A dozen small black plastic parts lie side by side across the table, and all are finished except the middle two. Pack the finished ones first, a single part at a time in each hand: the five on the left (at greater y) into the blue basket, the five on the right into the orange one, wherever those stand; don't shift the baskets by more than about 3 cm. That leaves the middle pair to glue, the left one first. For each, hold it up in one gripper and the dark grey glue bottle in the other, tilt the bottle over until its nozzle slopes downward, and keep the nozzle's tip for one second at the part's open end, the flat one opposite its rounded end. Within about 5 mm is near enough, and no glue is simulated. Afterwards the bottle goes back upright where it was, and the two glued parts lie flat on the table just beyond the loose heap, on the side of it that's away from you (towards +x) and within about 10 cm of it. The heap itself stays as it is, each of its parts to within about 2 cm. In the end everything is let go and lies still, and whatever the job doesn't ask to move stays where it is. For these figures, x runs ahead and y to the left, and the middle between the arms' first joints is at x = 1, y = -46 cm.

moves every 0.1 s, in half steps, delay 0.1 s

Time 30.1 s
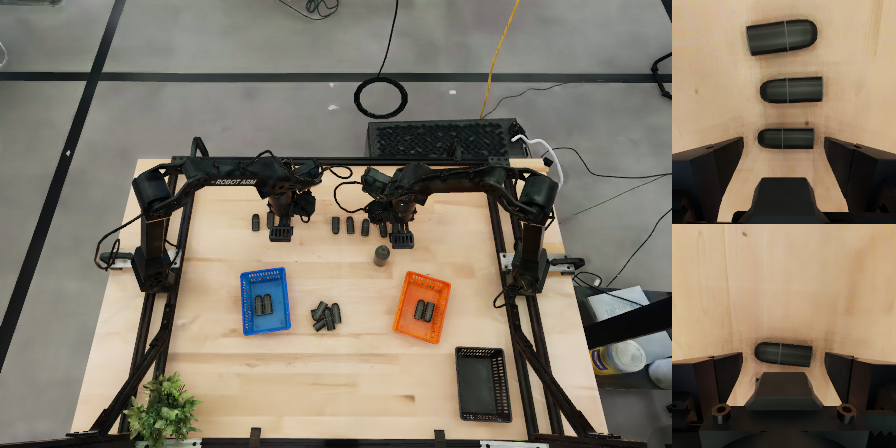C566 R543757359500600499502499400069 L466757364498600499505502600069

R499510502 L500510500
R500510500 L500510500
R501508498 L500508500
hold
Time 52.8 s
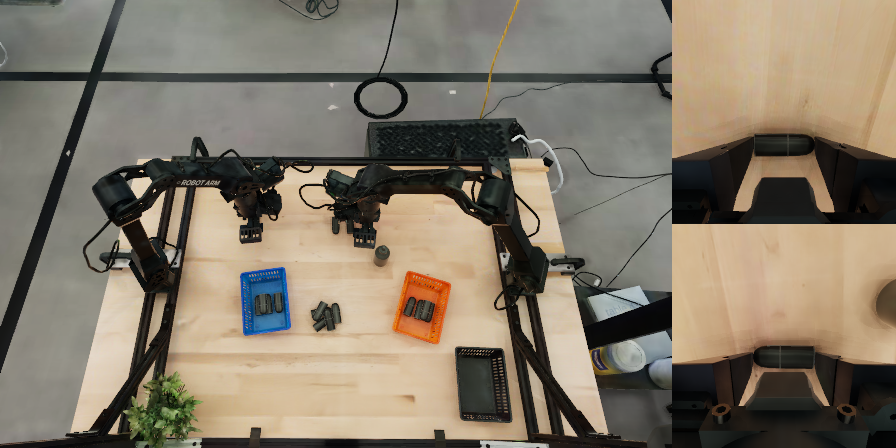C566 R522759360499600500490500400051 L445759365498600498492502600051

R501470498500500500460 L500486500500500500460
R503442499500502500460 L501472498500500500460
R510410487500504500490 L507452479
R516392475500508500490 L512440458
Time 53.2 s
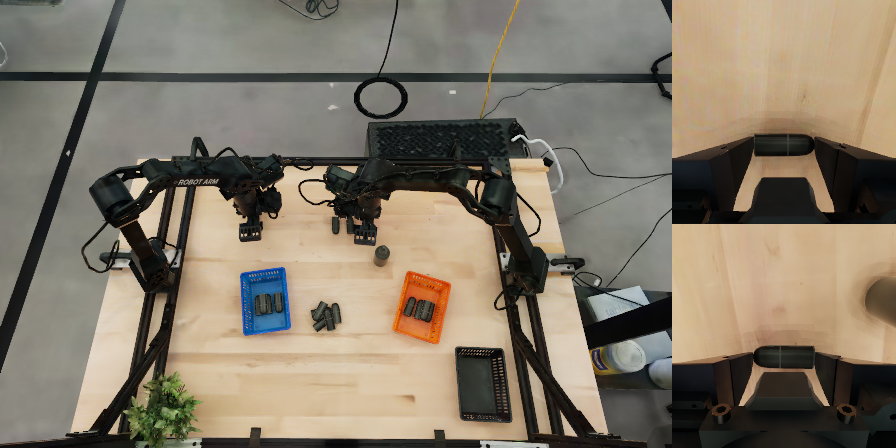C566 R522751360499600500490500401051 L445755364498600499492501600051

R528396449500508500490 L517434429500498500490
R536406435500510500490 L524432412498496499490
R535434433498508499490 L522448419
R533452441498506499490 L518464435
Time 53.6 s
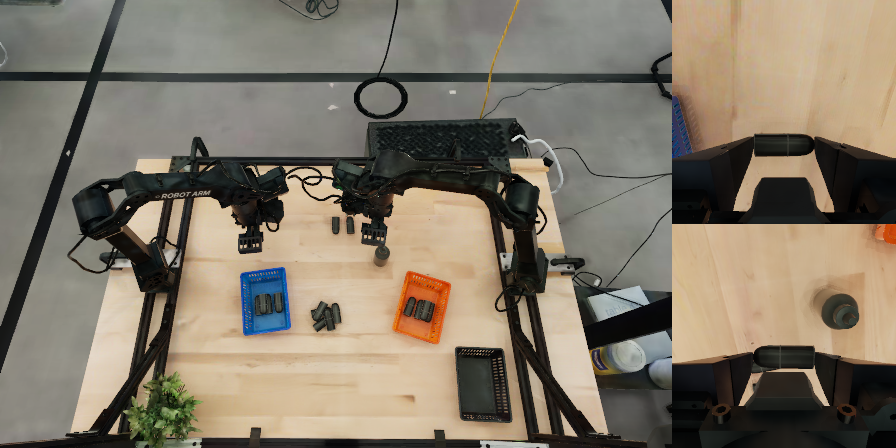C566 R527731350499600500484500401051 L449743351498600498491501600051

R526470453 L513476452500498500490
R525478450500504500490 L515480453
R530480441500506500490 L512484449500496500490
R535490437500508500490 L516488443
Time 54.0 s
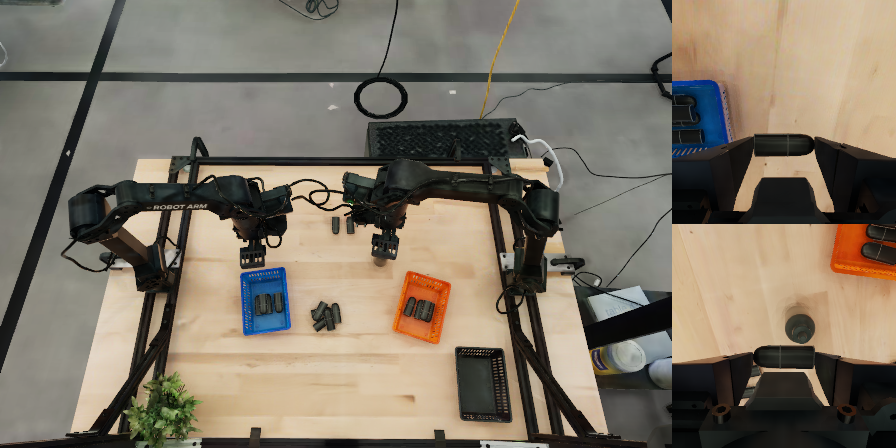C566 R532725339499600500481500402051 L452738340498600499490501600051

R534500434 L518490443
R533512436498506499490 L519496442498498499490
R530518439499506502490 L517500441
R530528441500506500490 L515506440
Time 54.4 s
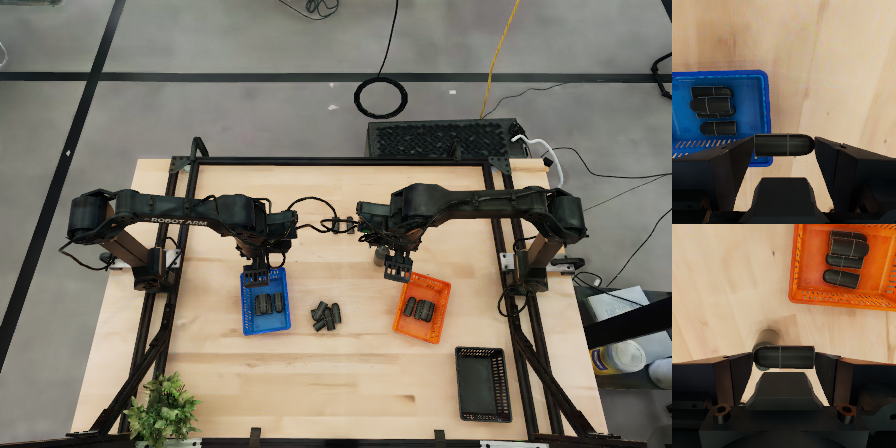C566 R539725327500600500477500403051 L455737329498600499489501599051

R529534443500506500490 L516508443498498499490
R527536444 L517514445
R527540444498504499490 L519518444
R526544448498506499490 L517530450500498500490
